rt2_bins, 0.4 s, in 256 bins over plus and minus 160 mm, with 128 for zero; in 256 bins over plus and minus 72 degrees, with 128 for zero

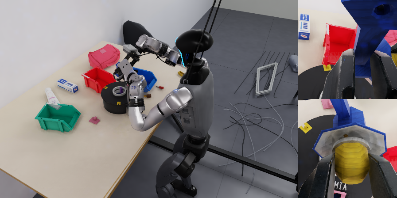R 370 -7 217, 28 72 -64, 96 -21 19, 27. L 355 56 240, 94 -32 -13, -28 -92 28, 14. Camera -285 827 881, 40 -66 -64, -85 -52 0

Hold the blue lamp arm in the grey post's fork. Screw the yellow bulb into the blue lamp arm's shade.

0 127 129 128 129 128 128 122 128 128 128 128 128 128 255
